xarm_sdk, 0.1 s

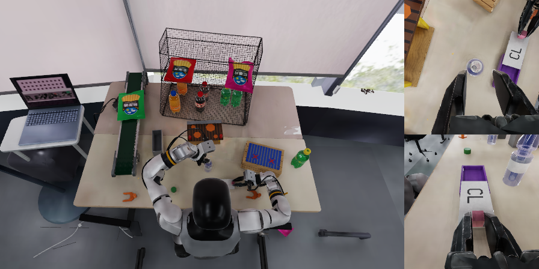R 223 -137 40, -2 91 -42, 100 3 1, 14. L 306 2 152, 17 -51 -84, -94 -33 0, 31. Camera -146 44 1126, 51 -2 -86, -1 -100 2
right.set_servo_cartesian([223.1, -137.3, 40.3, 178.7, -65.2, 92.8])
right.set_gripper_position(145)
left.set_servo_cartesian([305.7, 1.6, 152.3, 179.8, -32.7, -70.8])
left.set_gripper_position(320)

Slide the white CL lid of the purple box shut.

right.set_servo_cartesian([223.1, -137.3, 40.4, 178.6, -65.2, 92.9])
right.set_gripper_position(0)
left.set_servo_cartesian([290.7, 10.5, 152.6, 180.7, -33.6, -73.2])
left.set_gripper_position(563)
